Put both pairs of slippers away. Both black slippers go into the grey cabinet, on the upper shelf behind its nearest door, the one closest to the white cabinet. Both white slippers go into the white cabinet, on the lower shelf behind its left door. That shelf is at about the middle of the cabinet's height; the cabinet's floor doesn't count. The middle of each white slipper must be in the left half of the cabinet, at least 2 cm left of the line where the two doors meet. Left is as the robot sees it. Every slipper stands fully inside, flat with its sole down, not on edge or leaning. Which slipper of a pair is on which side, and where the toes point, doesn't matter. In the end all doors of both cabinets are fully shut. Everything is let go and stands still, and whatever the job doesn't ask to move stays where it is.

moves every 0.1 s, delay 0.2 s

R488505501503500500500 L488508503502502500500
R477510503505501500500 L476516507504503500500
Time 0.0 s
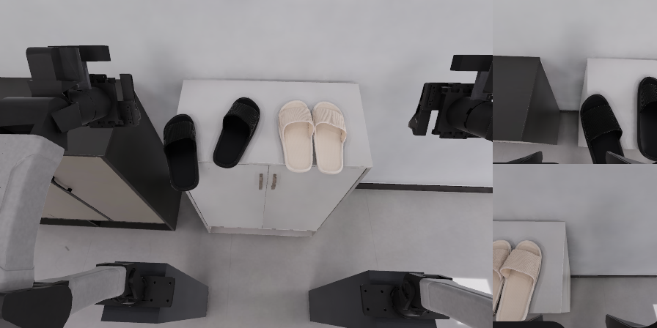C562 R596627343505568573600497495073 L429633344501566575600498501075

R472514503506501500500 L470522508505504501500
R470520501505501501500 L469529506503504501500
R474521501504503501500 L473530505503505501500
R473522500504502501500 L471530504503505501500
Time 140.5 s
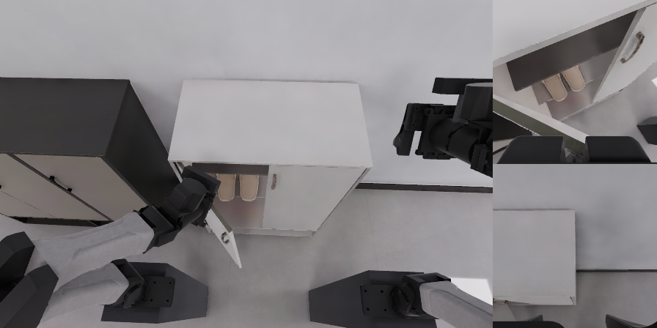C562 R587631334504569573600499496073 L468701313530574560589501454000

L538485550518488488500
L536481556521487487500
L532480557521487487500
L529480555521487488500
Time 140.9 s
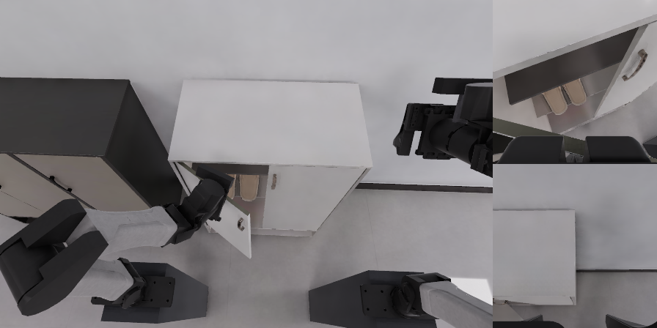C562 R587631334504569573600499496073 L476705321528568568591503460000

L523480547518488489500
L517482541516489490500
L515484536515490491500
L513488533513491492500
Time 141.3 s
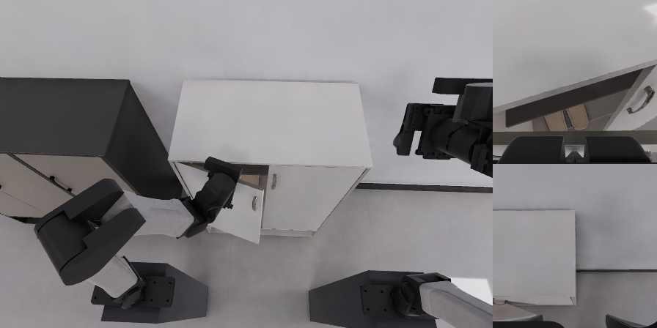C562 R587631334504569573600499496073 L483705332525557578595503467000

L511489528511492493500
L510489524509494494500
L508489522507496494500
L507490521506497495500
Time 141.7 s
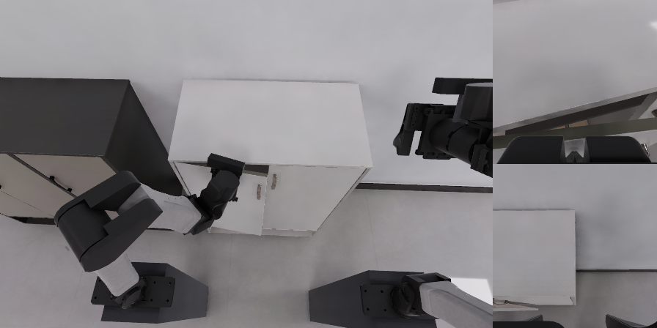C562 R587631334504569573600499496073 L485705339522550584596503473000

L507491520505498495500
L505493521504498495500
L505493521504498496500
L505493519504498496500
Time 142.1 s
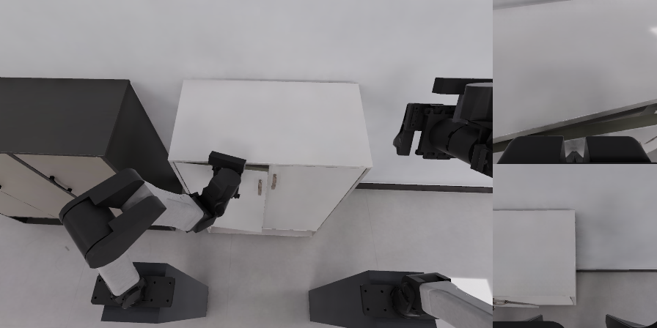C562 R587631334504569573600499496073 L487704341522548585597502474000

L505493516504498497500
L504494512504498497500
L503496511504499498500
L503497510503499498500
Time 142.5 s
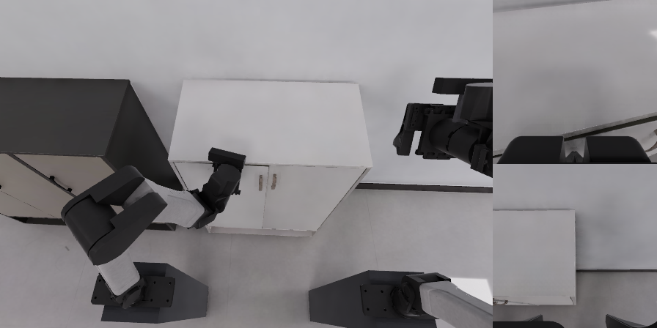C562 R587631334504569573600499496073 L487704343522547585597501475000

L503497510503498498500
L502497509503498498500
L502497507502499498500
L502497507502499498500
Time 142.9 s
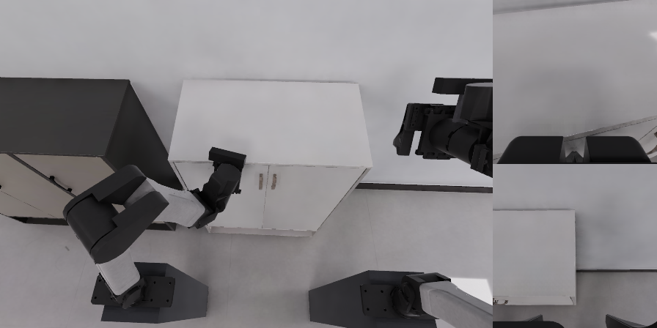C562 R587631334504569573600499496073 L488704344522546586597501475000

L502497507502499498500
L502497507502499498500
L502497507502499498500
L502497507502499498500
L502497507502499498500
L502497507502499498500
L502497507502499498500
L502497507502499498500
L500490494502499498514
L497484481501499498507
L496484480501499498506
L487470474494497501527
L483464468485498504538
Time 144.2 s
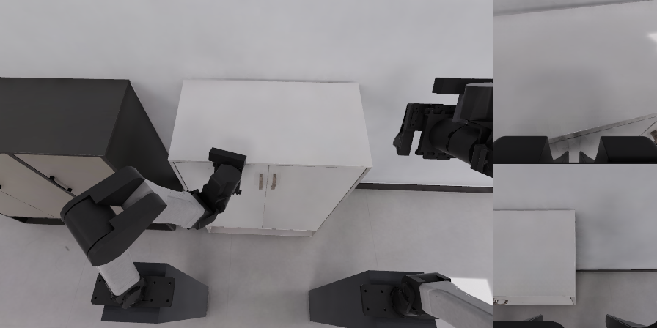C562 R587631334504569573600499496073 L488701343523545586597500474006

L478458460478498507540
L478455457475499508537
L480482461477500509527
L478512463479500510506
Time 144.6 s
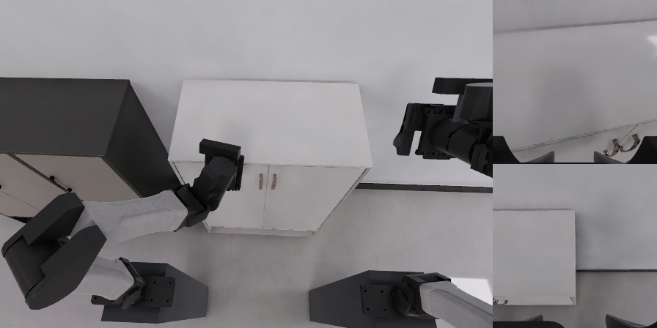C562 R587631334504569573600499496073 L487683339523548585597496476057

L479532468482500511500
L482530474486500509500
L488521481490500506500
L491517484492500504500
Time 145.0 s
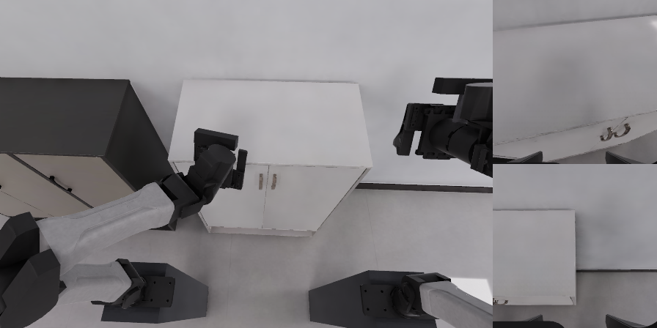C562 R587631334504569573600499496073 L484677333521558579597497477074

L493514487494500503500
L495510491496500502500
L498504495
L501499499
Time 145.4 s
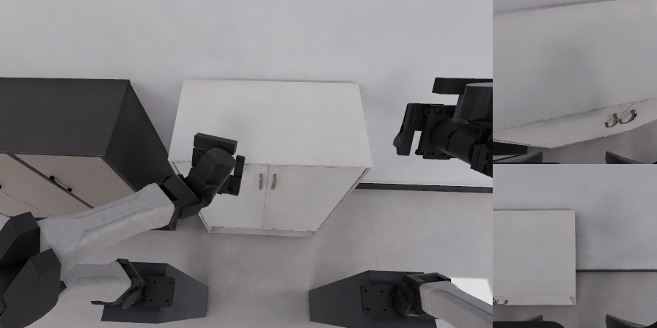C562 R587631334504569573600499496073 L481681329518564575597500477074

L503497501
L502497501
L502497502
L501497502
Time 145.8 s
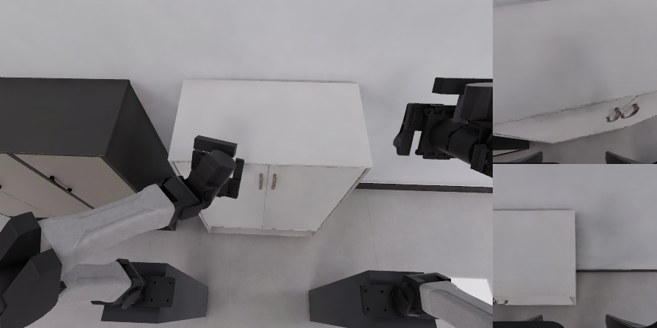C562 R587631334504569573600499496073 L480682328517566574597500477074

L501497502
L501497502
L501497502
L501497502
L501497502
L501497502
L501498501
L500498501
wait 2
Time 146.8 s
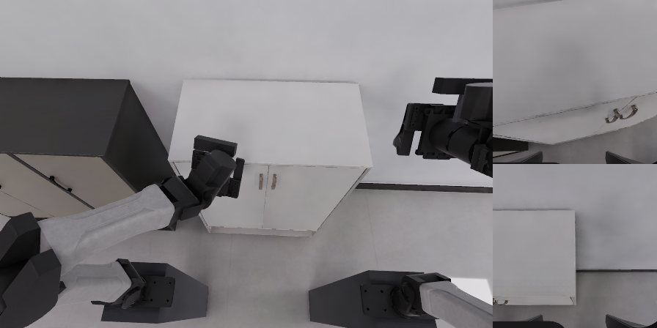C562 R587631334504569573600499496073 L481681328518565574597500477074

hold
hold
hold
hold
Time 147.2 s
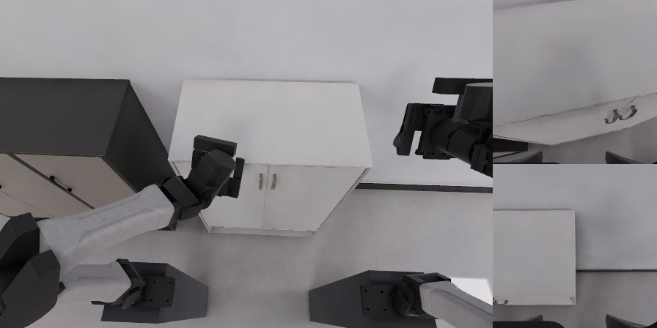C562 R587631334504569573600499496073 L481681328518565574597499477074

hold
hold
hold
hold
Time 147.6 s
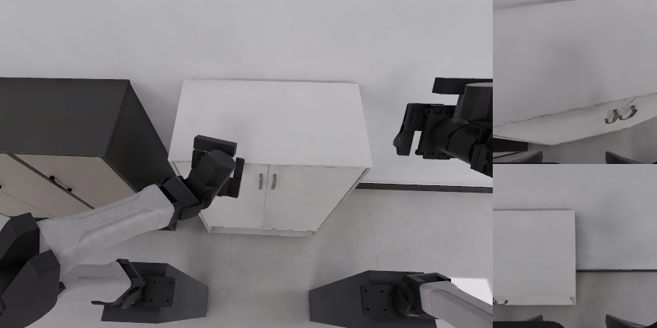C562 R587631334504569573600499496073 L481681328518565574597499477074

done
